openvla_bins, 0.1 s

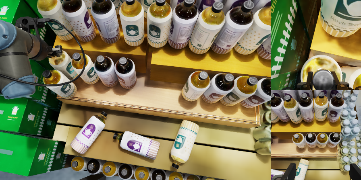R 345 16 236, 11 -17 98, 99 13 -9, 88. L -331 -144 746, 1 -5 100, 99 -12 -2, 31. Camera 953, -6 -32 -95

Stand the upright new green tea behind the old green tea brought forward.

128 128 128 128 128 128 255 128 128 129 128 128 128 0
